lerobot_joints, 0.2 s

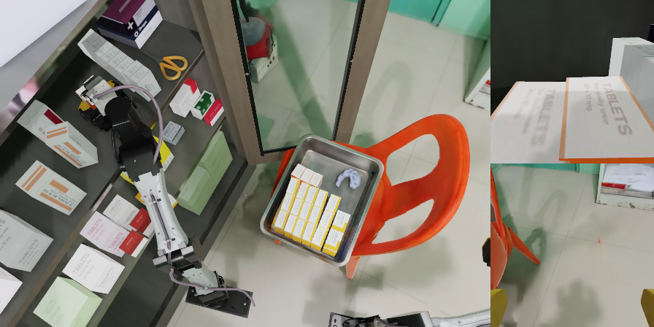R joints -64 91 94 -61 -49 -48, 275 -498 299, 84 3 -54, 2 -100 -3, 94. L joints 32 104 130 -30 -28 -1, 377 559 518, 49 87 -5, 87 -49 -1, 54. Camera -19 -5 1251, 36 19 -91, 23 -97 -11
{"right_j1.pos": -63.8, "right_j2.pos": 90.8, "right_j3.pos": 94.2, "right_j4.pos": -61.1, "right_j5.pos": -49.4, "right_j6.pos": -48.0, "right_grip.pos": 100, "left_j1.pos": 32.0, "left_j2.pos": 103.7, "left_j3.pos": 129.8, "left_j4.pos": -30.1, "left_j5.pos": -27.9, "left_j6.pos": -1.5, "left_grip.pos": 58}

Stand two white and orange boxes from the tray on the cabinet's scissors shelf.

{"right_j1.pos": -63.8, "right_j2.pos": 90.8, "right_j3.pos": 94.2, "right_j4.pos": -61.1, "right_j5.pos": -49.4, "right_j6.pos": -48.0, "right_grip.pos": 100, "left_j1.pos": 32.1, "left_j2.pos": 104.9, "left_j3.pos": 130.3, "left_j4.pos": -30.1, "left_j5.pos": -28.3, "left_j6.pos": -1.4, "left_grip.pos": 52}
